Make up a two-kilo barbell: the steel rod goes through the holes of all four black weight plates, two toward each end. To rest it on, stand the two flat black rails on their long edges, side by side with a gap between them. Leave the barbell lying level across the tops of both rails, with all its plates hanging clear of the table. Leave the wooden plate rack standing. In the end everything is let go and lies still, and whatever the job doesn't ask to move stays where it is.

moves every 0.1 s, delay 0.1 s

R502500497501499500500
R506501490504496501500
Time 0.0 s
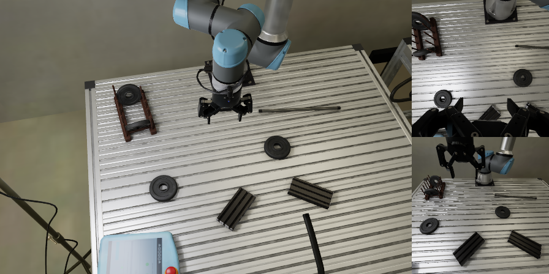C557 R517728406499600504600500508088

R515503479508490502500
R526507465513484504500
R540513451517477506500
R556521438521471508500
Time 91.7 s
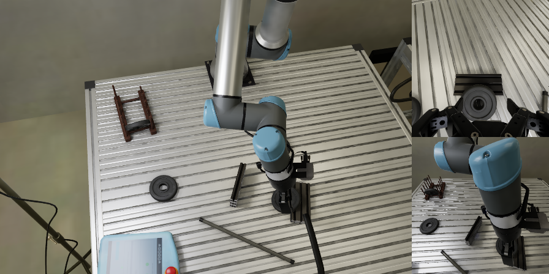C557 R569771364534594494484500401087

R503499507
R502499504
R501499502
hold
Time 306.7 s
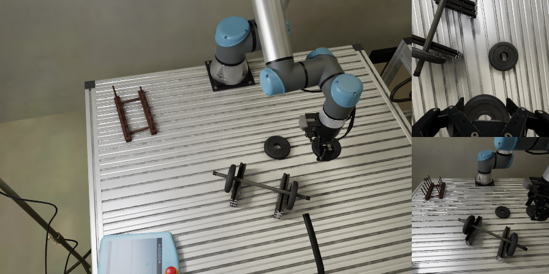C557 R593764403501600503500497600085

R459508504524538495490
R452506506530547494490
R448501508535554493490
R445495509540561492490
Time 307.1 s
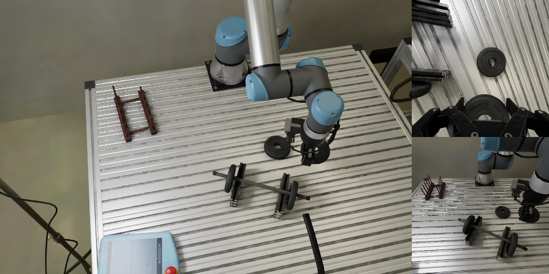C557 R583766404509597521528478593085

R444486508544567491490
R444476505548572490490
R444466500551575490490
R442456494555577489490
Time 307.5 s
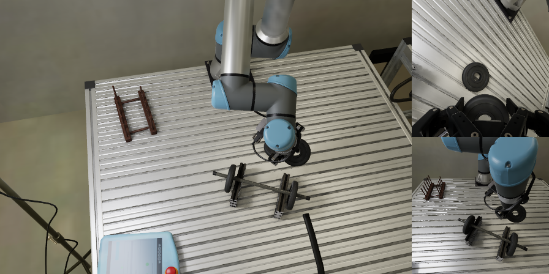C557 R570764407534584542566447553085

R440448486558577487490
R436441478560576485490
R430436471561574483490
R423434465561571480490
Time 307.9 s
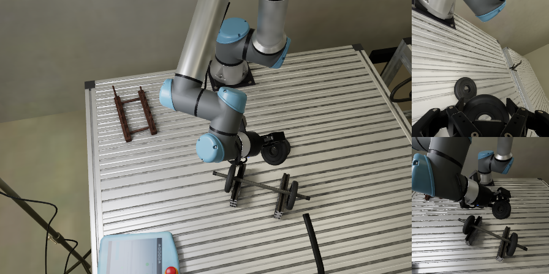C557 R556752405571557542569432476085

R416434461559567478490
R411437460557562476490
R408441462553556475490
R408447466548550475490
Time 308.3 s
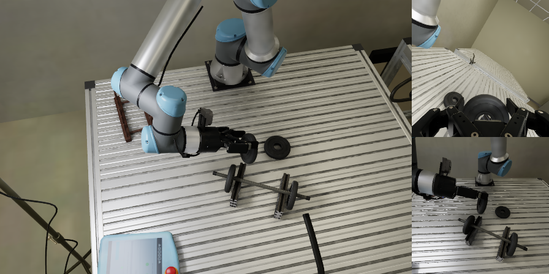C557 R537737397595527514526451417085

R411455471542543475490
R420463477536536478490
R432471483528529481490
R449479488520520486490
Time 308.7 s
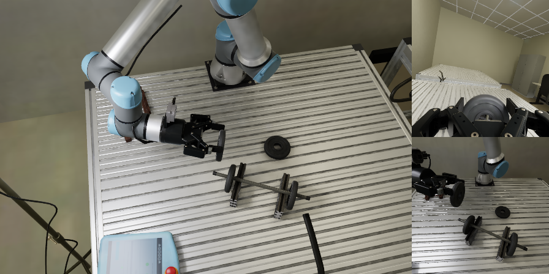C557 R516725390598507482483484403085

R466487493513513490490
R480493496507507494490
R489496498504504497490
R495498499502502499490
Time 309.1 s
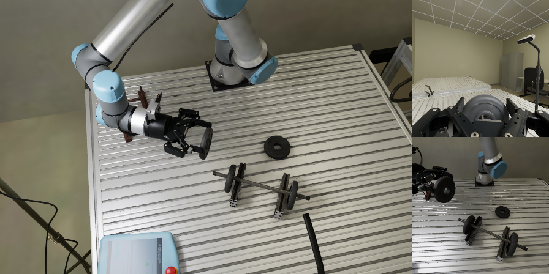C557 R507721388595500470470499405085

R497499499
hold
hold
hold
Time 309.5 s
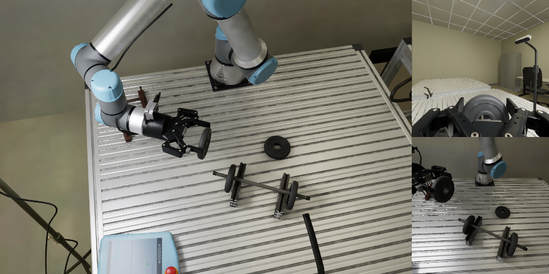C557 R506721388595500469469500405085

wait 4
R499512500
R497540498
R496576498
R498608499
R502620501
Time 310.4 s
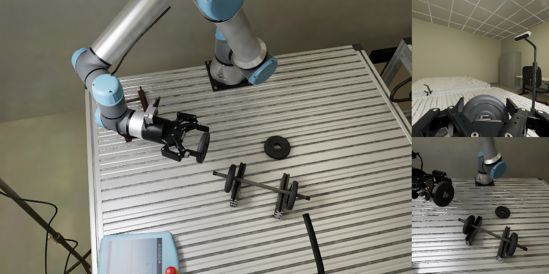C557 R505729387595501468468500405085

R505606503
R506576504
R505548504
R504526503
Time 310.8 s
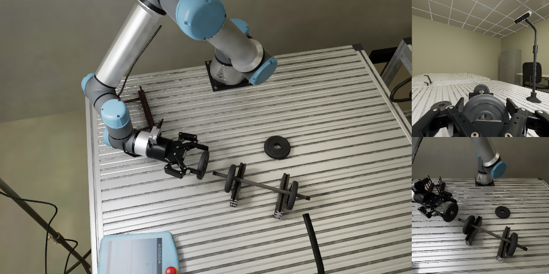C557 R505754387595501468468500405085

R503513502
R502507501
R502504501
R502502501
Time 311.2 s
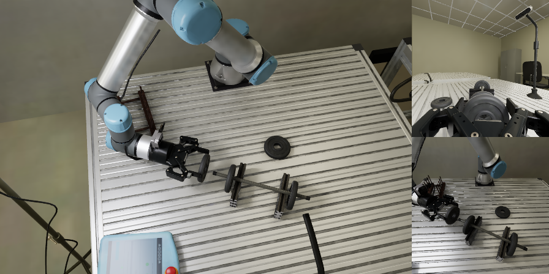C557 R505758388595501468468500405085

hold
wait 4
R504503498
R508507496
R510508495
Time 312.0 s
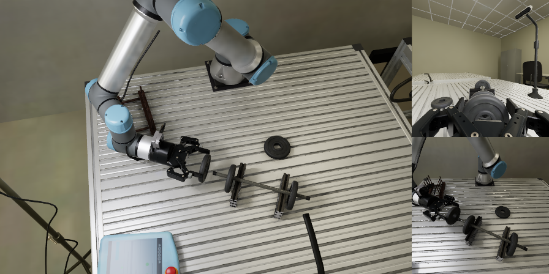C557 R506759388595500469469500405085

R514509494
R517507493500500499490
R516505494
R518503494
